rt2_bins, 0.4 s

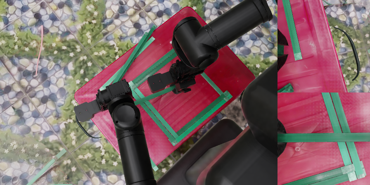R 292 -87 44, 3 8 -100, 94 -35 0, 14. L 368 115 44, 0 0 -100, 94 -34 0, 14. Camera 158 220 1230, 17 -16 -97, -68 -73 0

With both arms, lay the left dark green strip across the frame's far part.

0 149 89 123 128 129 169 235 115 98 123 128 128 168 236
